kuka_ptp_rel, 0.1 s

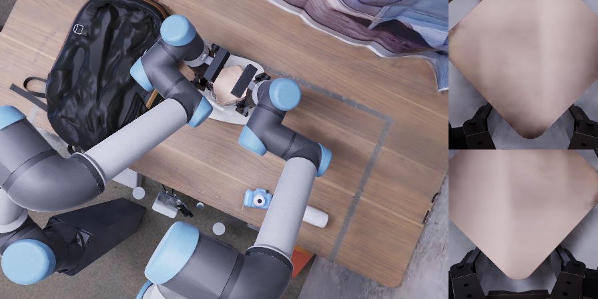R joints -185 -57 96 -130 -70 -87, 655 -84 50, 4 34 -94, 99 -13 0, 58. L joints -203 -52 88 -132 -109 73, 668 26 50, -4 -33 -94, -99 11 1, 58. Camera 419 -118 1252, 5 2 -100, 40 -92 0

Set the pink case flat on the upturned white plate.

R: PTP_REL {A1 -0.15, A2 0.03, A3 0.05, A4 -0.02, A5 0.01, A6 -0.16}
R: GRIP(57.6)
L: PTP_REL {A1 0.17, A2 0.04, A3 0.05, A4 -0.03, A5 -0.02, A6 0.19}
L: GRIP(58.0)
